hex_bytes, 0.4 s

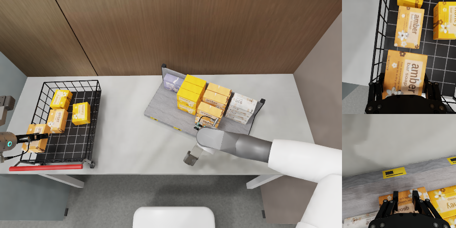R 111 831 349, 3 87 49, -88 -21 43, 26. L -516 707 273, -6 91 41, 99 0 15, 64. Camera 879, -3 89 45, 100 3 0

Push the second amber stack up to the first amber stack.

7318038698067FC7FCA3A800800800800800800ADD
